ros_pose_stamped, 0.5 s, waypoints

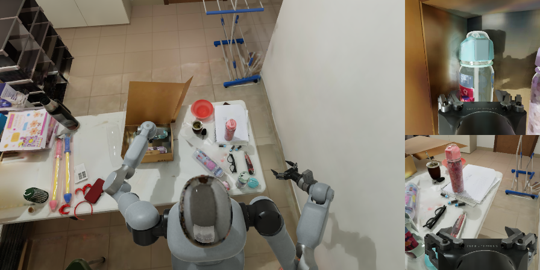R 297 -448 194, 72 33 -61, 42 -91 -1, 102. L 640 328 38, 38 15 -91, -92 2 -39, 72. Camera -85 7 1404, 45 -3 -89, -8 -100 -1
right_pose: {position: {x: 0.2974, y: -0.4483, z: 0.1944}, orientation: {x: -0.876, y: -0.190, z: -0.433, w: 0.097}}
right_gripper: {position: 0.1018}
left_pose: {position: {x: 0.6403, y: 0.3284, z: 0.0377}, orientation: {x: -0.693, y: 0.689, z: -0.086, w: 0.192}}
left_gripper: {position: 0.0724}

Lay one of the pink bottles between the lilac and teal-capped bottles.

left_pose: {position: {x: 0.6122, y: 0.3097, z: 0.1403}, orientation: {x: -0.639, y: 0.737, z: -0.091, w: 0.200}}
left_gripper: {position: 0.0721}
